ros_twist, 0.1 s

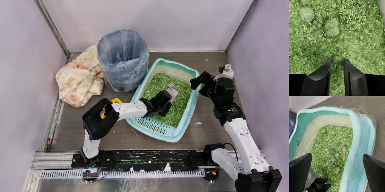R 320 -250 249, 93 9 -36, -9 -89 -44, 87. L 271 -99 49, 44 -53 -72, -72 -69 8, 19. Camera -154 28 978, 49 0 -87, -1 -100 0

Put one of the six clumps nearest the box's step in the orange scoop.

right_twist: {linear: {x: 0.000, y: 0.000, z: 0.000}, angular: {x: 0.00, y: 0.00, z: 0.00}}
right_gripper: {position: 0.087}
left_twist: {linear: {x: 0.006, y: 0.247, z: 0.210}, angular: {x: -0.21, y: -0.50, z: 0.04}}
left_gripper: {position: 0.012}
